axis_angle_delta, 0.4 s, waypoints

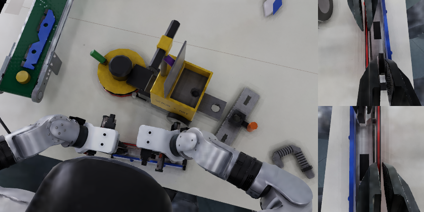R 180 7 41, -5 57 -82, 100 6 -2, 5. L 157 70 60, 4 -72 -70, -100 -3 -2, 6. Camera 83 -36 761, 27 7 -96, 24 -97 0

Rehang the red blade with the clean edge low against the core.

right position: 1.0 -0.3 0.3; rotation: -0.27 -0.77 -0.57 0.9; gripper: 0.0
left position: -0.3 0.5 -0.4; rotation: 0.65 0.74 0.14 2.3; gripper: 0.0
